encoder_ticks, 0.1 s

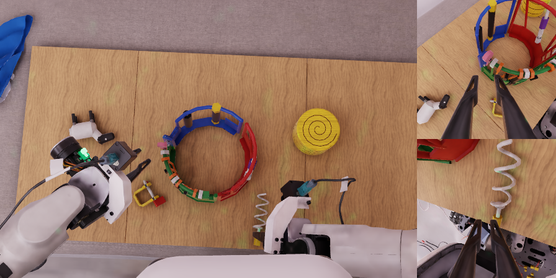R joints -48 -47 99 -24 124 -37 -8, 158 -64 59, 19 48 -86, -2 -87 -49, 11. L joints -35 65 -55 -25 -59 0 28, 271 127 169, 50 -58 -64, -76 -65 0, 19. Camera 141 26 1058, 18 0 -98, -3 -100 0
1500,1517,3180,1771,3456,1626,1957,11,1651,2786,1424,1765,1380,2044,2364,19

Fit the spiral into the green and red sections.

1507,1520,3172,1770,3474,1601,1943,10,1651,2786,1424,1765,1380,2044,2364,19
